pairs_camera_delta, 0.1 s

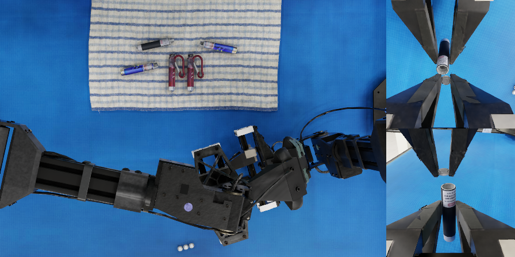R 40 94 801, -96 29 1, -29 -96 -1, 11. L 38 100 759, -4 -2 100, 30 95 3, 7. Camera 860, 1 0 -100

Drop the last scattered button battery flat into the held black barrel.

R: position x=+0 y=+0 z=+0 grip=-11 | L: position x=+2 y=-4 z=-5 rotation rx=-0.1 ry=+0.7 rz=-0.1 grip=-4
